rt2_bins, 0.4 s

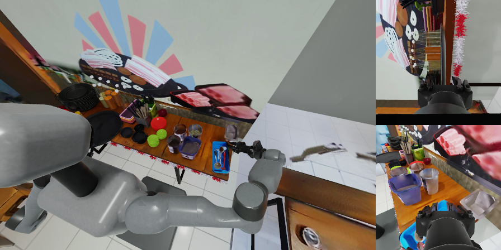R 539 -504 215, 42 66 -62, 84 -54 0, 29. L 260 631 10, 92 38 0, -1 0 -100, 62. Camera 12 -367 1018, 58 20 -79, 33 -95 0

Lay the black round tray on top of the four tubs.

0 128 128 128 128 128 128 169 135 131 128 129 126 129 195
